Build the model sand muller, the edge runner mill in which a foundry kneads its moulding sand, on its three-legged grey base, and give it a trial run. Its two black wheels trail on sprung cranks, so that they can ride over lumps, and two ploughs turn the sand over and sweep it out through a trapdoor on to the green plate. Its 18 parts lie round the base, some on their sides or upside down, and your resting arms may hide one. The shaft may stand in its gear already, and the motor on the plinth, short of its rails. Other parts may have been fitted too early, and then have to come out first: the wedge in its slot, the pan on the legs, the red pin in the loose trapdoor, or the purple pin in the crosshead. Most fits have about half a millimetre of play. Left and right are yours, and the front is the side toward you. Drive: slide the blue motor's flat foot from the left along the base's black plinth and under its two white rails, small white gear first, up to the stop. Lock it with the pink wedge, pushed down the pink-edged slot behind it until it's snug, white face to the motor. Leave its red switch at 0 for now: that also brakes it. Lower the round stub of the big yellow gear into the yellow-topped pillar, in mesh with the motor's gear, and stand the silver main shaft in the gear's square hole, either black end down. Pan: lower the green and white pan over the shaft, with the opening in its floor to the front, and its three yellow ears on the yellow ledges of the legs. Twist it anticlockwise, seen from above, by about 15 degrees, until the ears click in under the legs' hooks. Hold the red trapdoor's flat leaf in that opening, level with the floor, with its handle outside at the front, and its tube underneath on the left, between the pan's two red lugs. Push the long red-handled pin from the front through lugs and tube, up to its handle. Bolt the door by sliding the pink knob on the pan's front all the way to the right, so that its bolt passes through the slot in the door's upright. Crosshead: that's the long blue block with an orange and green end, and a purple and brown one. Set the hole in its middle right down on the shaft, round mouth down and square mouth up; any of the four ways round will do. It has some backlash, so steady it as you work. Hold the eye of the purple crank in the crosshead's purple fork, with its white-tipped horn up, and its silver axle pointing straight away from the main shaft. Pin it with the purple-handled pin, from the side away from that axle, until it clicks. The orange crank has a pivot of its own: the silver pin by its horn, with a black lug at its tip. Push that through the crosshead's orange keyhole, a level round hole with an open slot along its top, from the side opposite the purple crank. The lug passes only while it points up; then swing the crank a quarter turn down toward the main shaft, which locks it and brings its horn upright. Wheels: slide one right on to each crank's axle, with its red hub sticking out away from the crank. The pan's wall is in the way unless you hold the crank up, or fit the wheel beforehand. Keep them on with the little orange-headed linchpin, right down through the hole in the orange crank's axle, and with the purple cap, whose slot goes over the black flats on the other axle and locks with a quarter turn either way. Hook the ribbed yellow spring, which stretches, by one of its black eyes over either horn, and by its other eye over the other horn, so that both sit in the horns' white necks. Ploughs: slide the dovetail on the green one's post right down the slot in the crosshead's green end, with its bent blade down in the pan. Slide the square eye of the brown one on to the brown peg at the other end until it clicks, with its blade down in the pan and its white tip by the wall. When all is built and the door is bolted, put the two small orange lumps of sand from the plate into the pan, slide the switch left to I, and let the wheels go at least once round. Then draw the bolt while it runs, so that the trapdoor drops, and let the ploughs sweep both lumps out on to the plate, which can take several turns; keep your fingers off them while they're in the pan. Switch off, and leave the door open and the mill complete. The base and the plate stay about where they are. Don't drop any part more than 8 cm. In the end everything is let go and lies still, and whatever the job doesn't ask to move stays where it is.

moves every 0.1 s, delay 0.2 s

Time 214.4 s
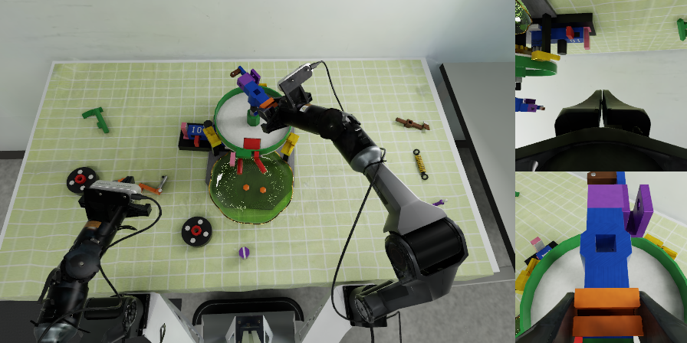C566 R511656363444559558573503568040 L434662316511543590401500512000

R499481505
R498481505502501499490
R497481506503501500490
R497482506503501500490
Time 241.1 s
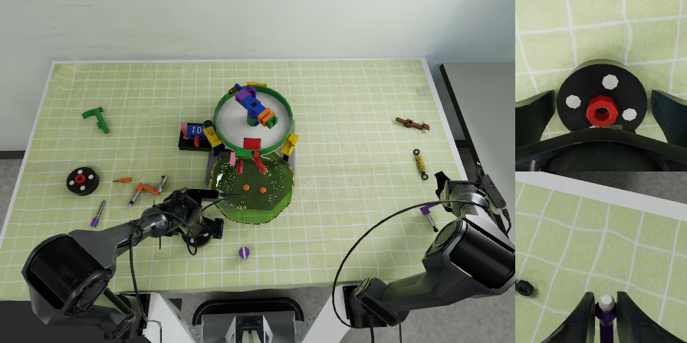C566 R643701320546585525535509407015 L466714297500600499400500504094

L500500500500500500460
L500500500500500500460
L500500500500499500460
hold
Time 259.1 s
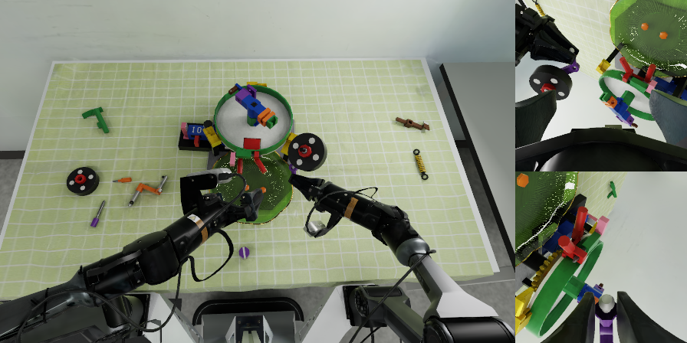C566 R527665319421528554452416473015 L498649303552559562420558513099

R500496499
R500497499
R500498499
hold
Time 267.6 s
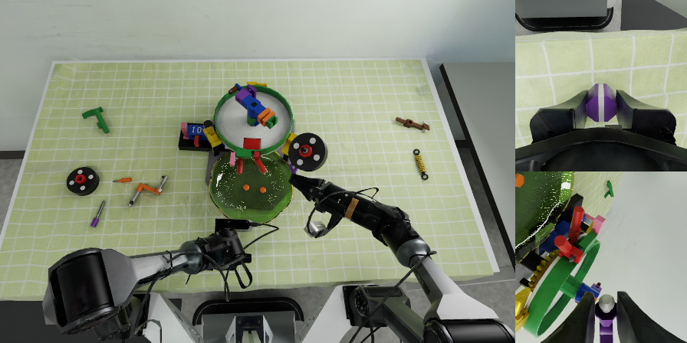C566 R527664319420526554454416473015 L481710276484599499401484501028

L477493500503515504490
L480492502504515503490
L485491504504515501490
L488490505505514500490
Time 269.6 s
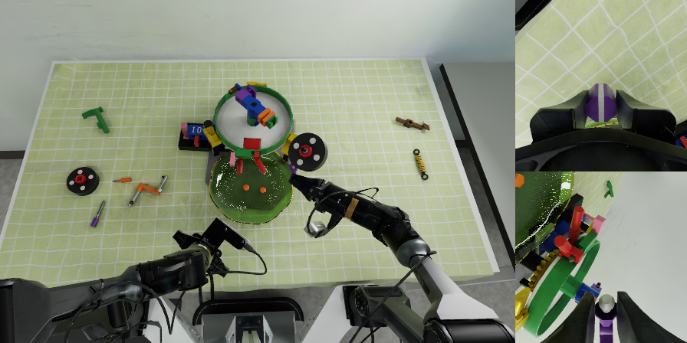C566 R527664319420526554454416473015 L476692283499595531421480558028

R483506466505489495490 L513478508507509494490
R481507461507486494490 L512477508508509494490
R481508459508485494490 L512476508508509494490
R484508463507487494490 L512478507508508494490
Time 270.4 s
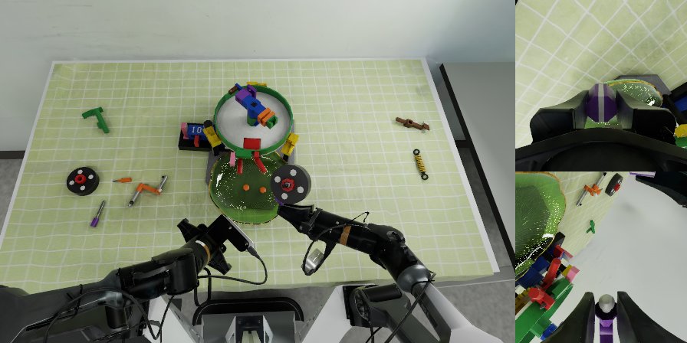C566 R518666299412527540455424454015 L482681287514590542430479568028

R480500520509498489490 L511474506509508494490
R476506516505497490490 L510475506508507494490
R470515508501494489490 L509474506508507494490
R466517503501492489490 L509474505508507494490
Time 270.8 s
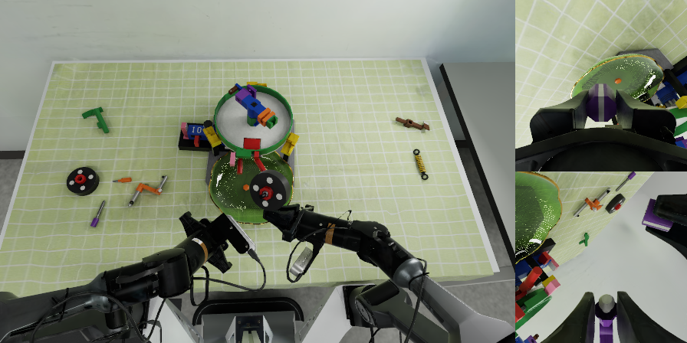C566 R510667299413534536451436440015 L485674289522585547435477573028

R478511503501495492490 L509469506510508493490
R490505503501498496490 L509465506511508493490
R497501504 L510462506512509492490
R498501503 L510460505512510492490
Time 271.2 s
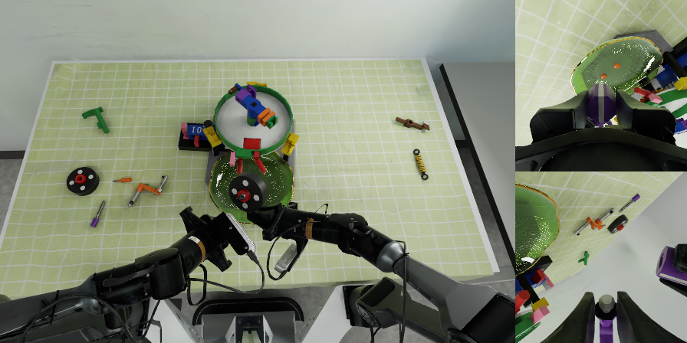C566 R502671299414542529450441437015 L486668291528581551439474575028

R498500503 L508459505513510492490
R498500503 L507459504513509492490
R498500503 L505459504513508492490
R499501502 L505460503513508493490
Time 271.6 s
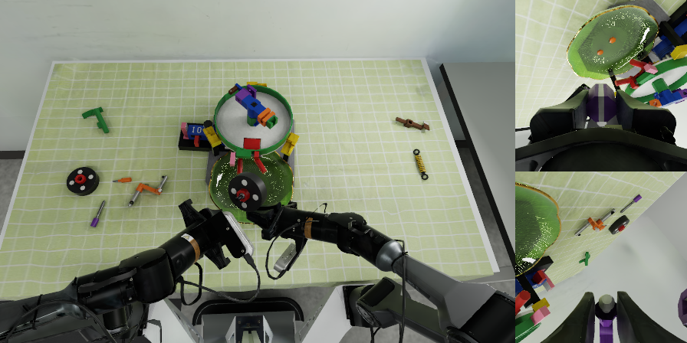C566 R502671300414542529449442437015 L489658293537574556445469577028

L504468502510506494490
L504471502509506495490
L503474502508505495490
L503475503508505495490
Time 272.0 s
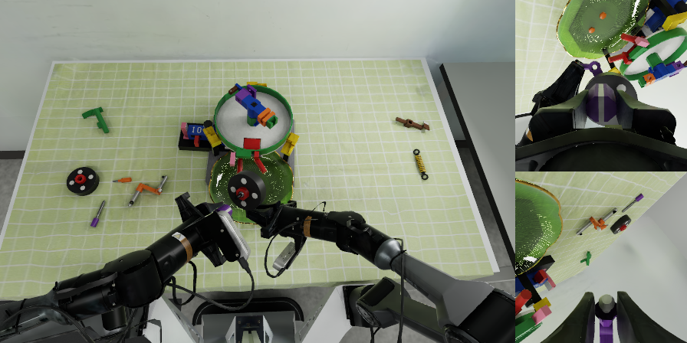C566 R501672301415543530449442437015 L489650294544566561449463577028

L502478503507503495490
L503484504506502495490
L504489506504501496490
L505492507503501496490
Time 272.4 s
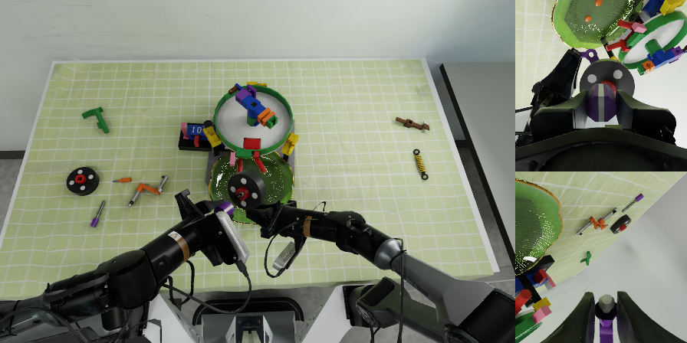C566 R501672301415543530449442437015 L490646294548562562451460578028

L505495507503501497490
L507497507503501497490
L506499504
L504500503
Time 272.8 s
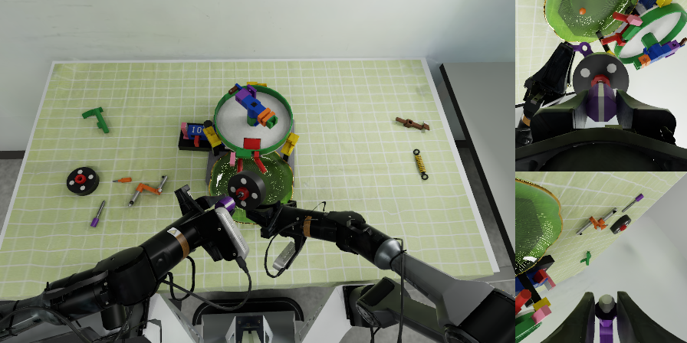C566 R501672301415543530449442437015 L491644296550559564450459577028

L502499502
L501499502
L501499501
L502499501
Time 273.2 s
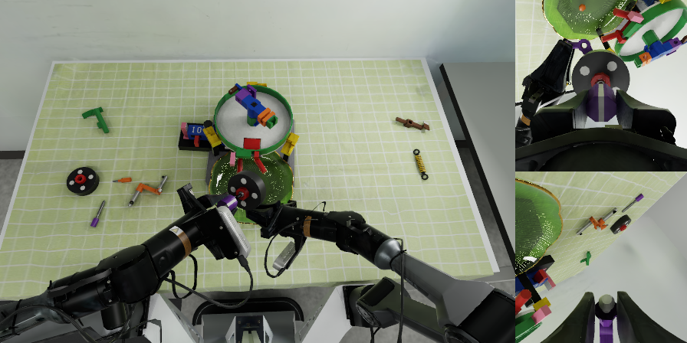C566 R501672301415543530449442437015 L492644297550558564451459577028

L501499501
hold
hold
hold
hold
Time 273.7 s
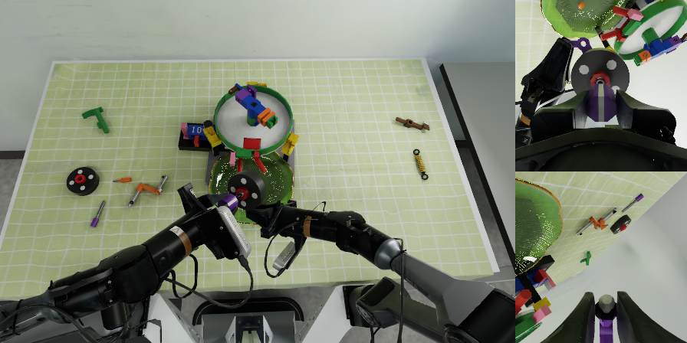C566 R501672301415543530449442437015 L492644297551557564451459577028

L501501501500501501490
L502503503501503501490
L503505503502504502490
L504506502502505502490
L503505501501503502490
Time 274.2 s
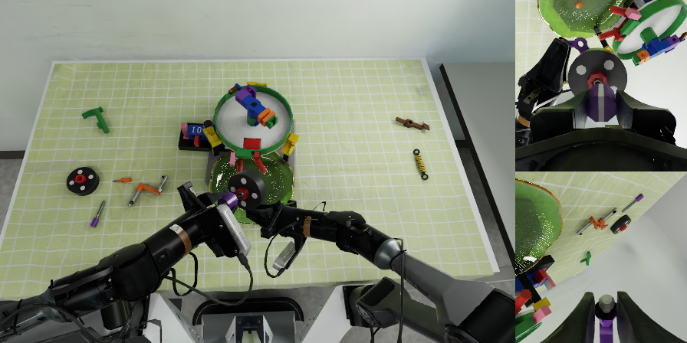C566 R501672301415543530449442437015 L492644298551557564451457576028

L502503500
L502502499
L501501498
L501501498
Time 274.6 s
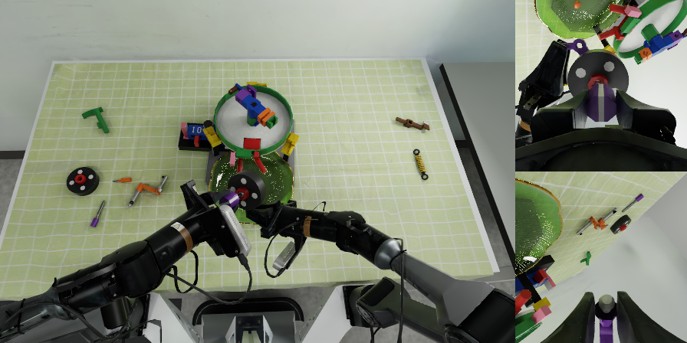C566 R501672301415543530449442437015 L493645299552557564454455577028

hold
L501501499
L501501498
hold
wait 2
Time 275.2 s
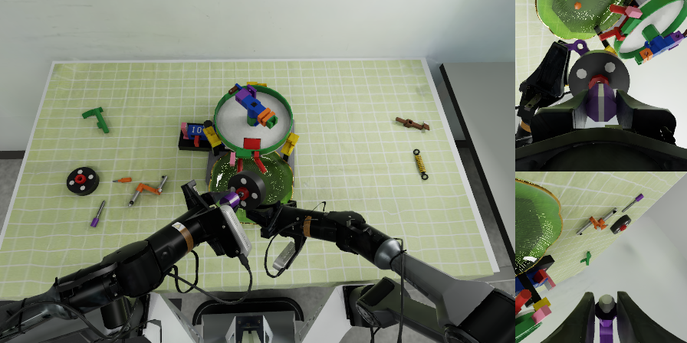C566 R501672301415543530449442437015 L493645299552557564455455577028

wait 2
L500501501
L501502503
L502502504
L502502504
L503502504
L504502505
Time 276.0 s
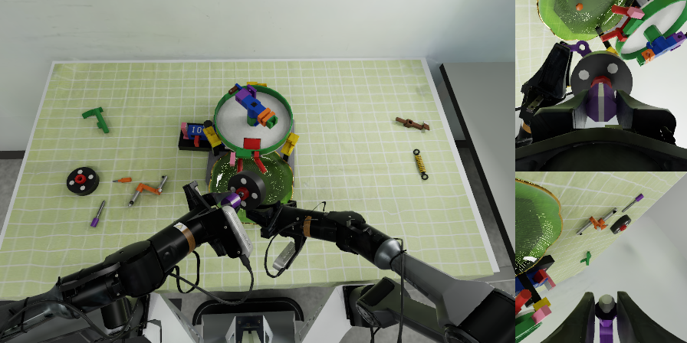C566 R501672301415543530449442437015 L494646299552558563455455577028

L506503506
L506504506
L504504505
R499499499 L505504505
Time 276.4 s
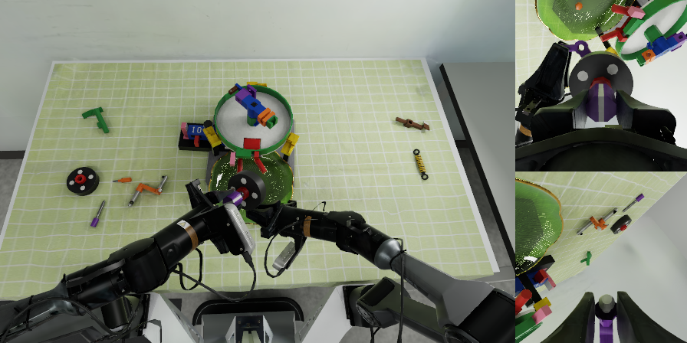C566 R502672301415543530448442437015 L495647300552558563455456577028

R499498498 L506506506
R498498497 L505505505
R498498497 L504504503
R498497497 L503504502
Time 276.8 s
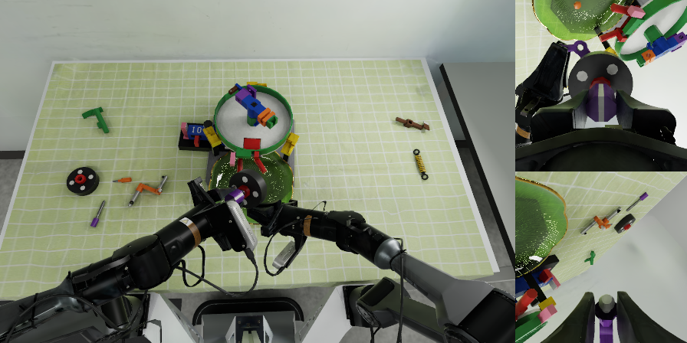C566 R502672302416544531447442438015 L495648301552557564454456577028

R498497497 L503503501
R498498497 L503503501
R498498497 L502503501
R498498497 L502503501
R498498497 L500500500
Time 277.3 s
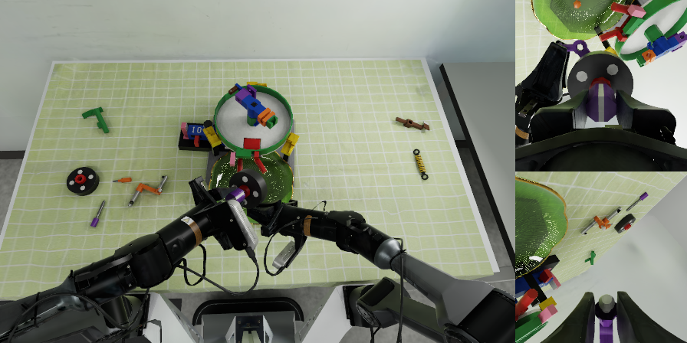C566 R502672302416544531447442438015 L496648302552557564454456577028

R498498498 L500500500
R498498498
R499498498
R499498498 L500499499
R499499498 L499498497499502501490
R499499498 L500499498
R499499499 L501499499
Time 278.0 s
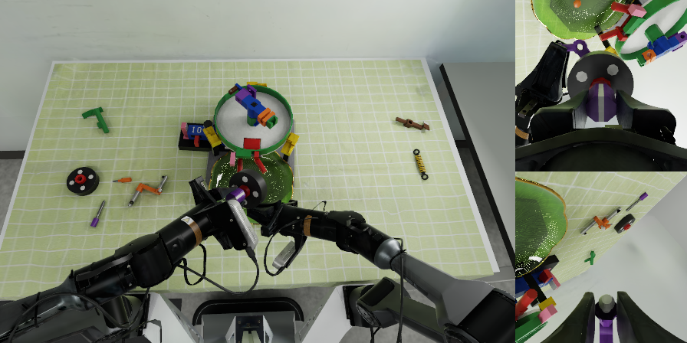C566 R502672301416544531447442438015 L496648302552557563454456577028

R499498499 L502500500
L503502501501500501490
L502501502
L501500501
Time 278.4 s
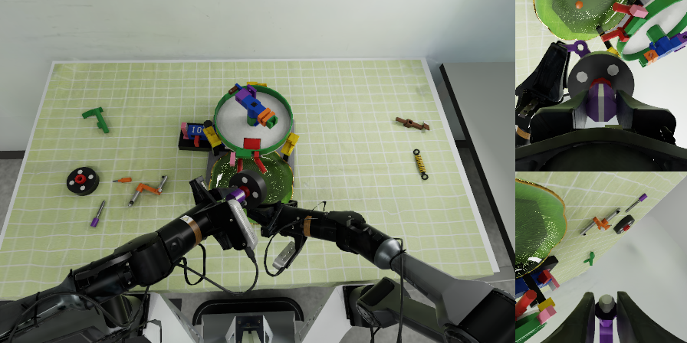C566 R502672301415544531447442438015 L496648302553558562455457578028

hold
hold
hold
hold
hold
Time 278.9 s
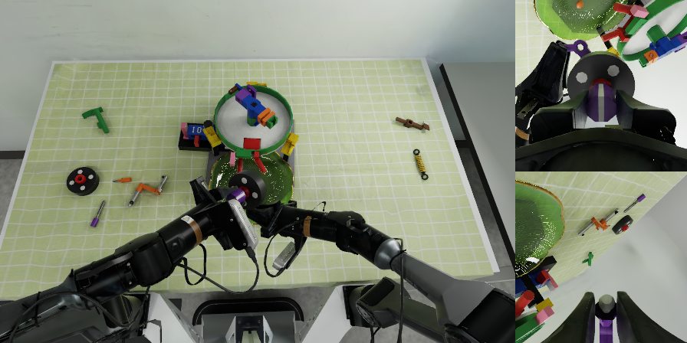C566 R502672301415543530448442438015 L496648302552558562455457578028

L501500501504503504490
L501499501507506507490
L500499501509509510490
L500499501511511512490
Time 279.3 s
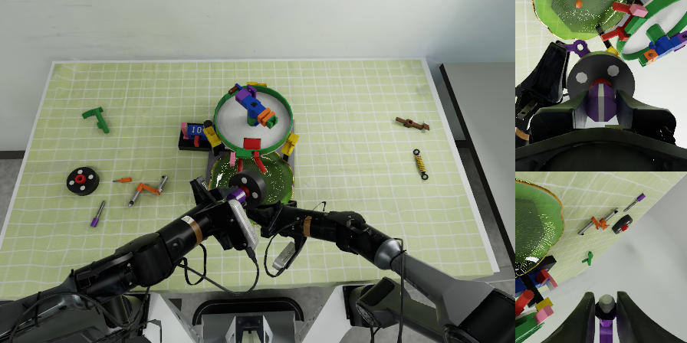C566 R502672301415543530448442438015 L496648302552558563456456578028

L500500500500500500490
L500500500500500500490
hold
hold
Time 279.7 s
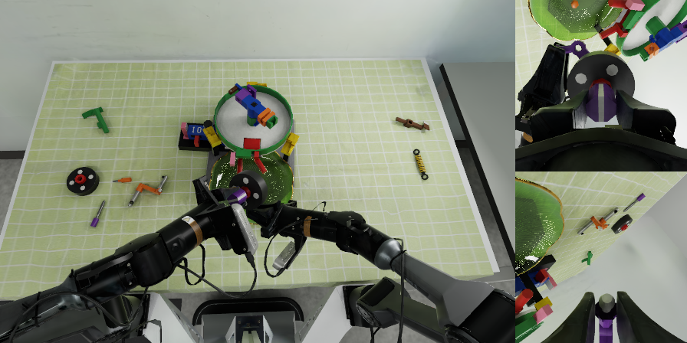C566 R502672301415543530448442437015 L497648301553557562461451578028

L499500501502501502490
L499501501500500501490
L499500501499499500490
L499500500498498499490
L499500500497497497490
L498500500496496496490
L498501500495495496490
L498501500495494496490
L498502500494494495490
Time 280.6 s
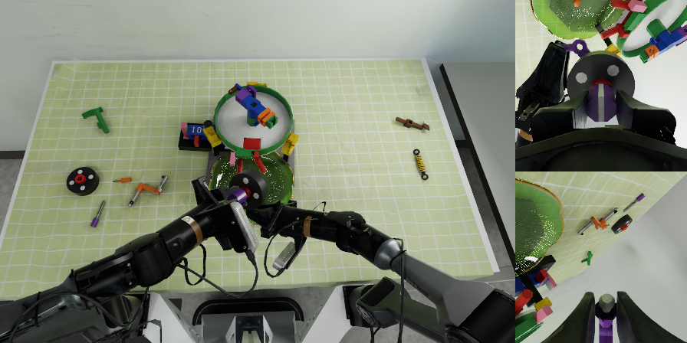C566 R502672301415543530448442437015 L497648301553557562458454578028

R502501503 L498502501495495496490
R502501503 L498502502496496497490
R501501502 L499502500496496498490
R501501502 L498502500496497498490
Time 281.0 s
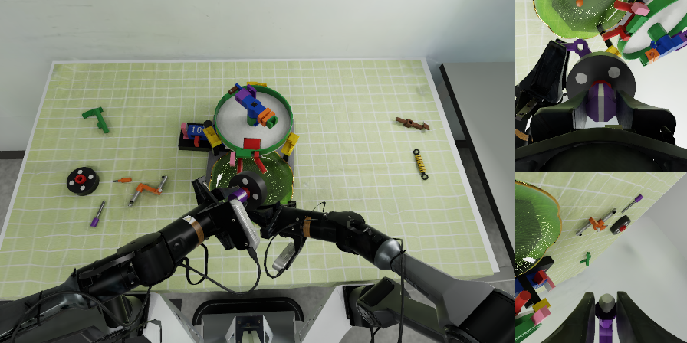C566 R501672300415543530449442437015 L497649302553557562455457578028

R501501502 L498502500496497498490
R501501502 L498502500497497498490
L498502500497497498490
L498502500497497498490
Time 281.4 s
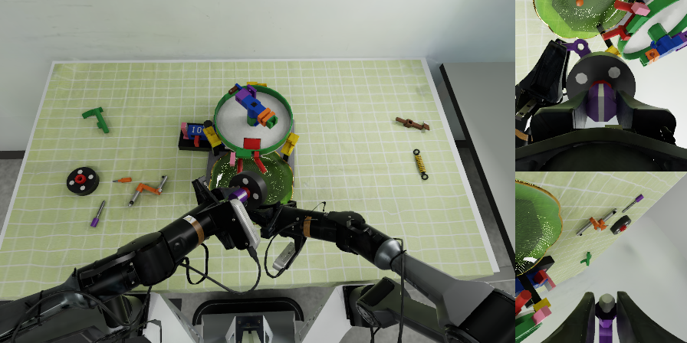C566 R501672300415543530449442437015 L497649302553557562455457578028

L498502500498498499490
L498501500
L499501500
L499502500
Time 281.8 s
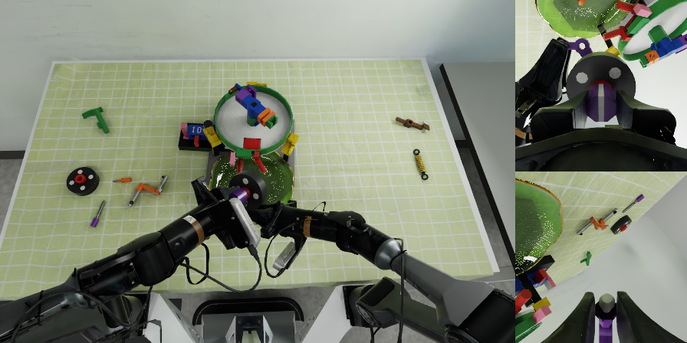C566 R502672301415543530449442436015 L497649302553557562452459578028

hold
L499501500503503504490
L499501500506506508490
L499501500509509511490
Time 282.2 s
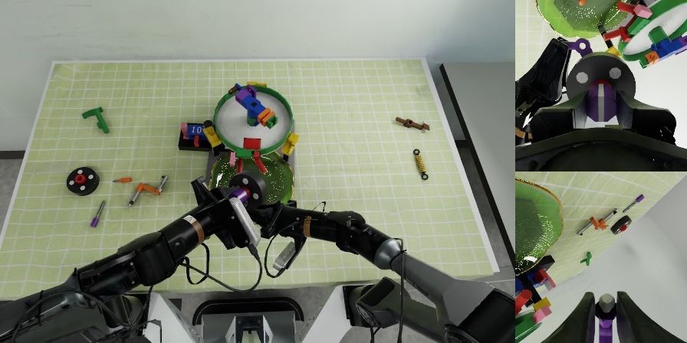C566 R501672301415543530449442436015 L497649302553558562452460578028

L499500500510511512490
L499500500511511512490
L499500501511511512490
L499499501511510512490
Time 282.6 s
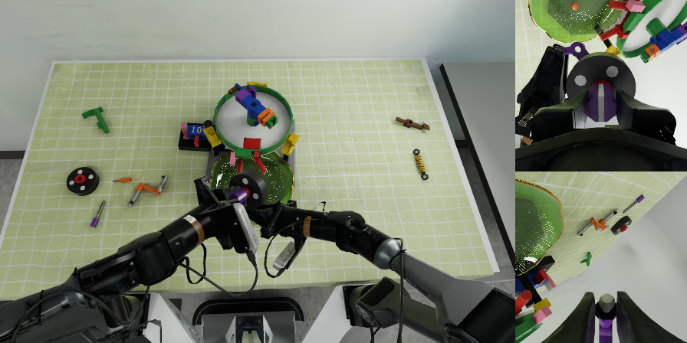C566 R501672301415543530449442436015 L497649302553558562464449578028

L499499501511511512490
L499499501510511512490
L499499501510511512490
L499499501510510511490
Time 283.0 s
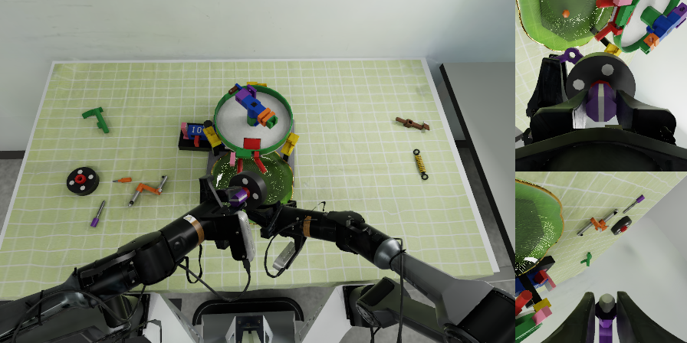C566 R501672301415543530449442436015 L497649302552558562481437575028

L499499501511510511490
L499499501511510511490
L499499501511511512490
L499499501511511512490
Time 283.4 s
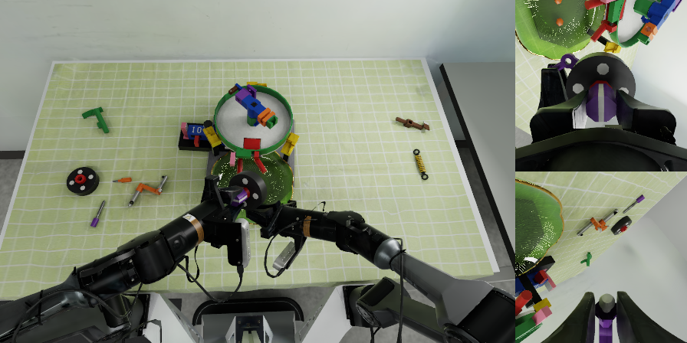C566 R501672301415543530449442436015 L497649302553558562497428570028

L499499501511511512490
L499498501511510511490
L499498501511510511490
L499498501511510511490
